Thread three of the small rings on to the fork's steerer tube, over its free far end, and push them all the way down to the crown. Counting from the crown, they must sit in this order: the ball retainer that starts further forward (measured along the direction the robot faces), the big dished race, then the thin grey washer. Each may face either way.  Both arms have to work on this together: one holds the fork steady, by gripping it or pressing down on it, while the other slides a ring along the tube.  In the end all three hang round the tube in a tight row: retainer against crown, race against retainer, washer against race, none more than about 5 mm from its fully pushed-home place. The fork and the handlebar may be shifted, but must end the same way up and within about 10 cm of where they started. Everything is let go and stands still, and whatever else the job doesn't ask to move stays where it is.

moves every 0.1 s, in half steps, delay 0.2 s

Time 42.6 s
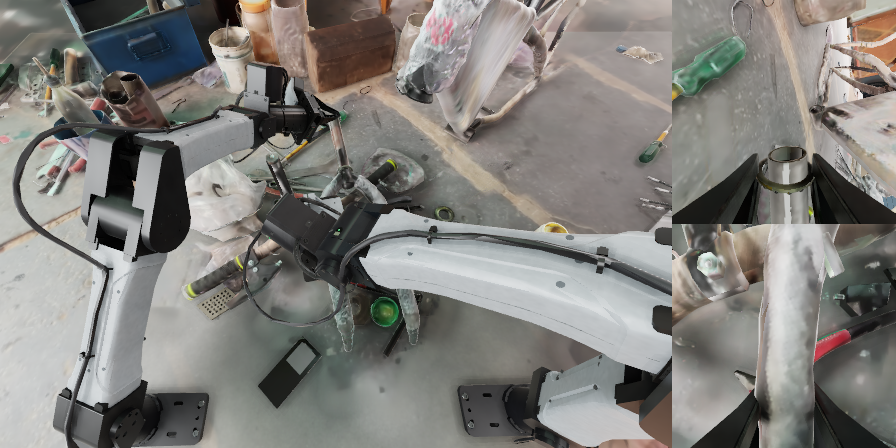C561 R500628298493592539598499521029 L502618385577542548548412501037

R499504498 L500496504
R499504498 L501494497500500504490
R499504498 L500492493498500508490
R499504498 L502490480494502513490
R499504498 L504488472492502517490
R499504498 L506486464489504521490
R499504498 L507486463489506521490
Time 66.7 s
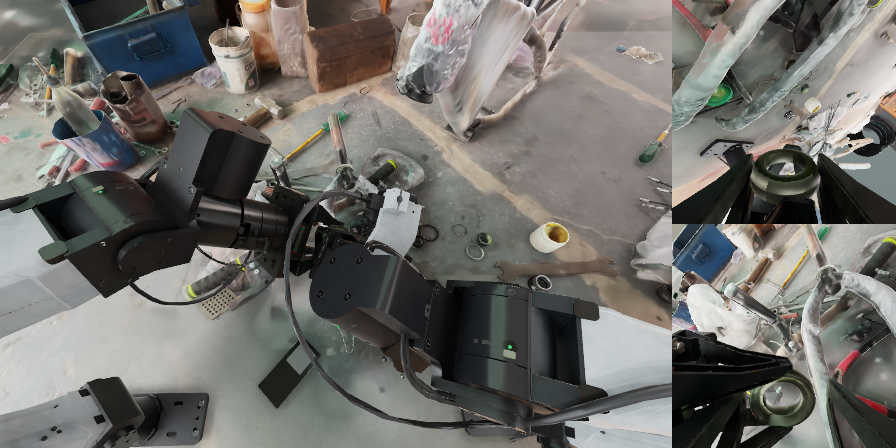C561 R503591291466553577586551503059 L502592291573566518531444577044

R495504496495498503500 L504494500506506499500
R495504496 L504494500506506499500
R495504496 L504494500504506500500
R499500494 L503494501
R504496491 L503494501
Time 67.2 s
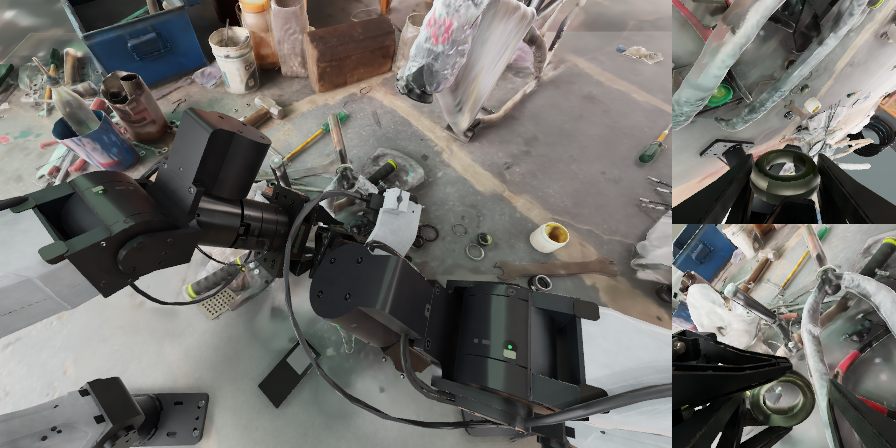C561 R503591291465553577586551503059 L502592291573566518532444576044

R510488482 L498492501
R516480473 L494488501
R516478473498498497500 L482480509
R518478480497498495500 L472474512506500499500
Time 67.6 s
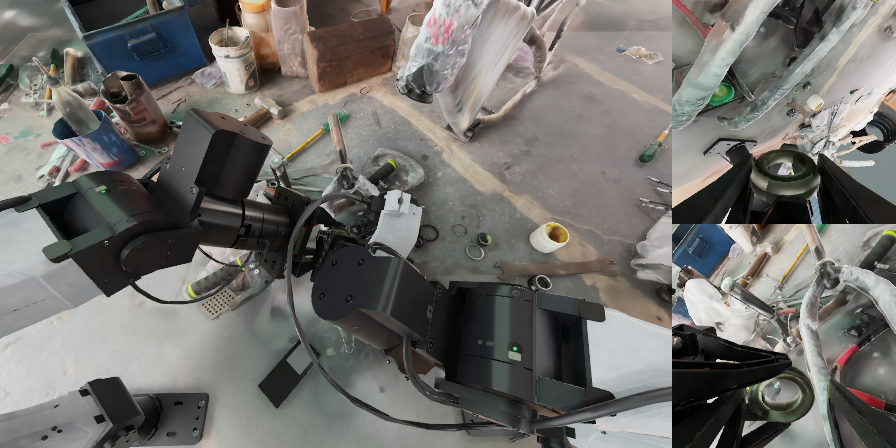C561 R504592288464556575586550503059 L502593291573566516534444575044

R509488495494496490500 L468468539514500501500
R498494504493494488500 L467464558522502501500
R491502512492492486500 L479466576527504502500
R492516517492492479500 L489484585529506505500
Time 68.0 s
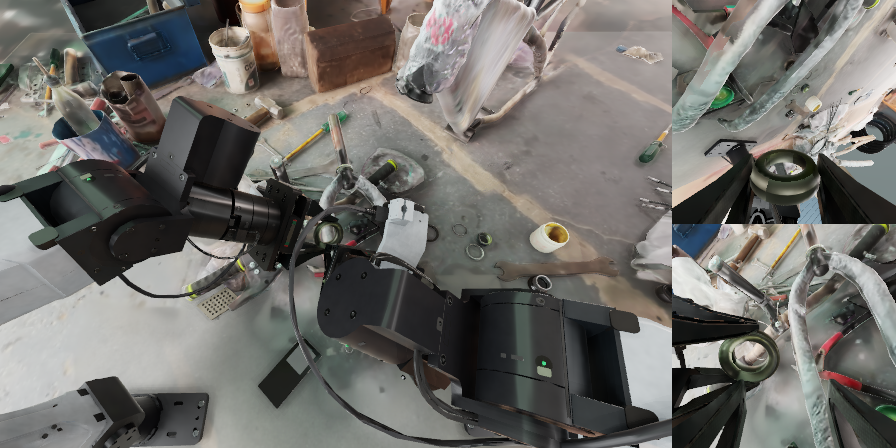C561 R506593284466563569590544504059 L499589296574565519533440573044

R494520518492492479500 L492498582527506509500
R493516519493492481500 L494496586529506508500
R493514519493492481500 L496488589532506506500
R493514519495490480500 L497486594532506506500
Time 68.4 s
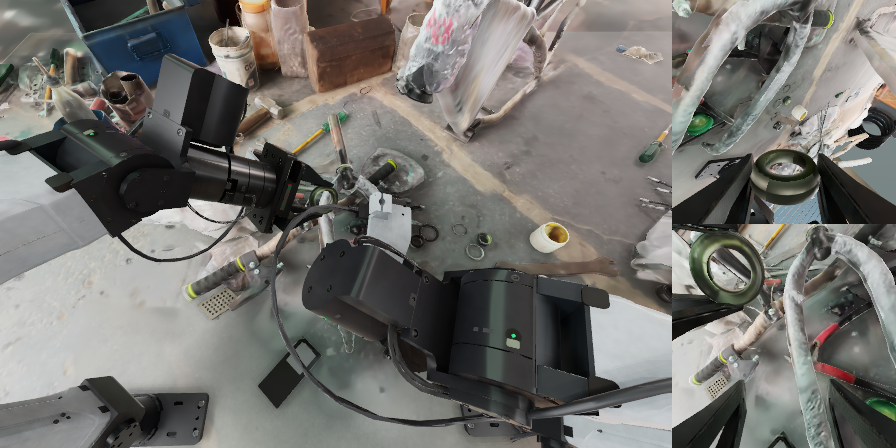C561 R505598285469572562594535506059 L498588309573564525536433564044

R496506517498494485500 L495492564522504505500
R497506518498494485500 L493494565523504507500
R495508519497494483500 L496492573525504506500
R495514522496492482500 L496492592529504505500
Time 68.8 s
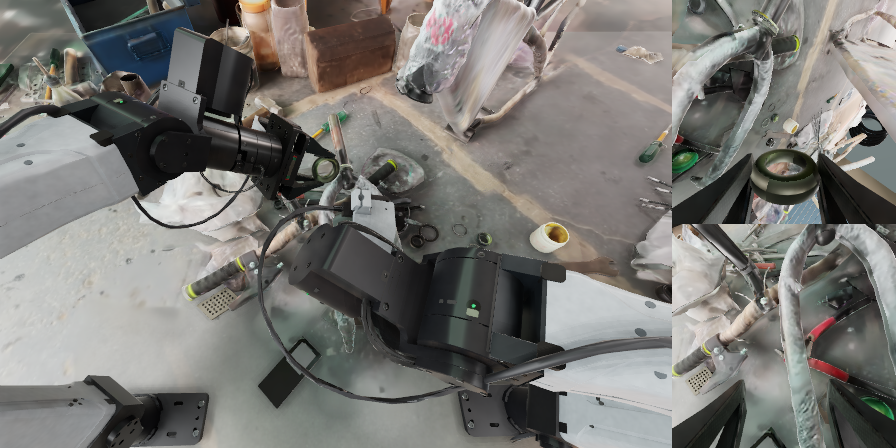C561 R504602286473578557596527508059 L498587321573561531539426554044

R497508518499494487500 L493498565520502506500
R497508518498494485500 L492502564521502508500
R496510521497492483500 L496498573525504506500
R494516525495492480500 L496498592530502507500
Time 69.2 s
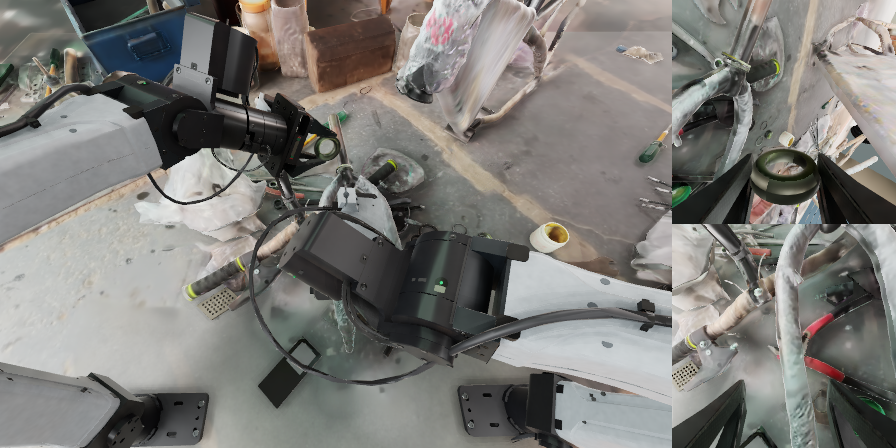C561 R503605287477583552597520511059 L499587332573559536542421545044

R498510520498494485500 L492504566520502506500
R495508519498494485500 L493508565520502506500
R496508521498494485500 L495504576525502506500
R494516525496492482500 L496504592529502508500
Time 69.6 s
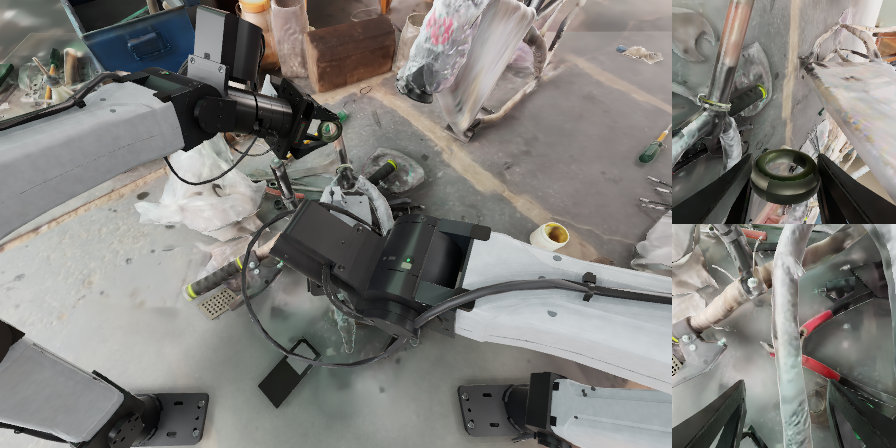C561 R503609288482587546598512515059 L500588344573555541544417534044

R498512520498494485500 L493510565519500507500
R498510520499494487500 L493510565521500508500
R498510523500494488500 L495506576525502506500
R497516525499494487500 L494506593529502508500
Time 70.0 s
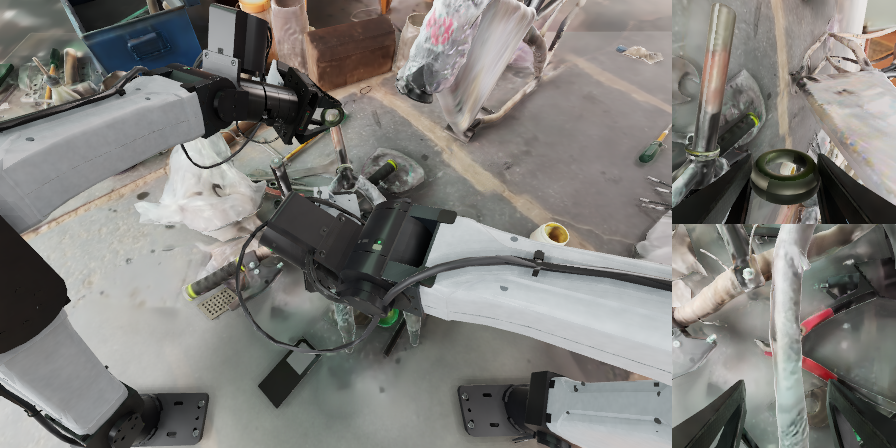C561 R502612290487590541598506518059 L501589355573551546546414524044

R501512521500496488500 L488512568519500507500
R501512521501498490500 L489514566519500507500
R498512523503498493500 L494506574525502506500
R497516525503500493500 L497506591530502507500
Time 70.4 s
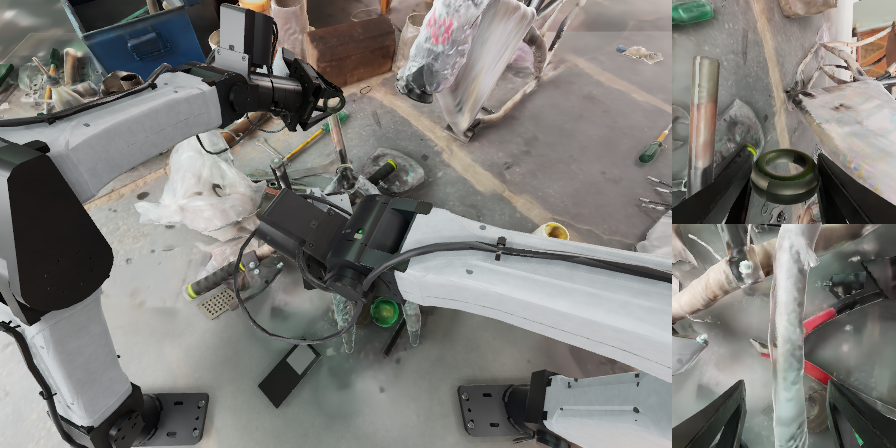C561 R501616291490592538598502521059 L502591369573546551548413511044

R498510523504500495500 L491512565520500506500
R497512525505500497500 L487524562516500507500
R496512528506500499500 L489526570518500506500
R498520527507502496500 L489528577520500506500
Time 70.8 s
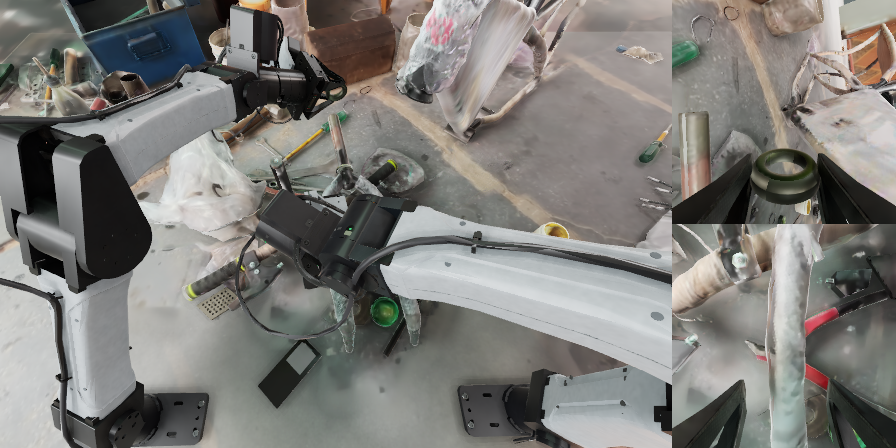C561 R501619292491593537598501521059 L503593378573542554549413502044

R501526525506502494500 L485552571513500506500
R503530524506502494500 L482564563510500505500
R509530525505502492500 L483564555508498505500
R514526519504502491500 L484544538505498504500
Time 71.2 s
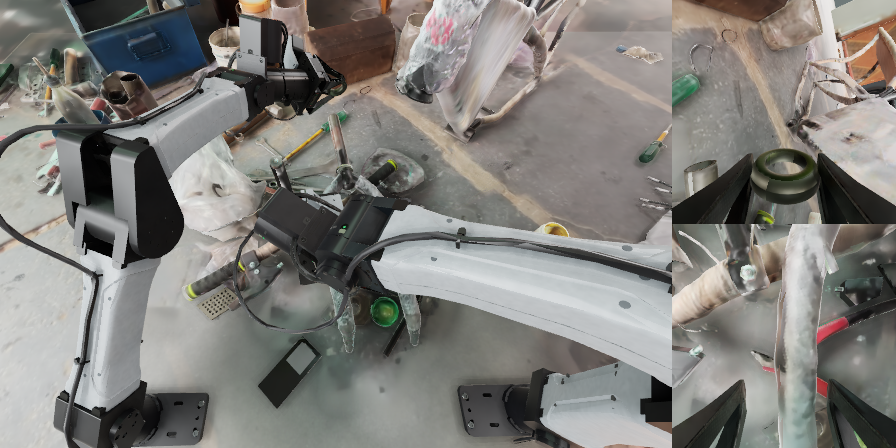C561 R498621295489592538598503521059 L503600389573539556550414494044

R517528516502502492500 L486534530
R514526515502500492500 L487524525506498501500
R516528514502500492500 L487526525
R516528511504500491500 L483534522
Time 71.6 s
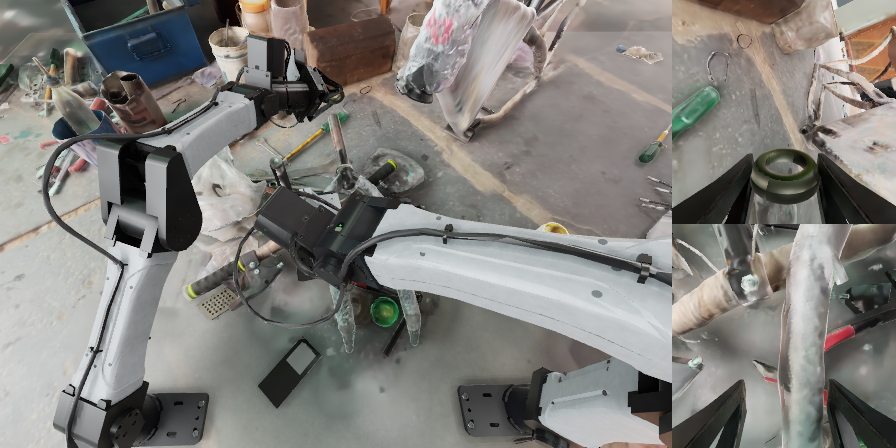C561 R498623296489592538598503521059 L503607394573538556551414493044

R517526508504502491500 L484534519
R517524508503502489500 L484526519
R518522510501502490500 L484518517
R516520511502502492500 L486516516
